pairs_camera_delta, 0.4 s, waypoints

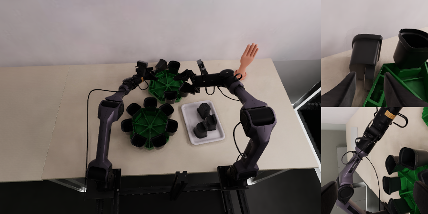R 93 -112 936, -91 7 40, 39 45 80, 94. L -42 -232 1219, 59 -47 65, 80 42 -43, 37. Camera 1010, -1 -50 -86

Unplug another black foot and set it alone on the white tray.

R: position x=+2 y=-7 z=-6 rotation rx=+1.6 ry=+0.1 rz=+1.1 grip=+1 | L: position x=+0 y=+0 z=+0 grip=-1
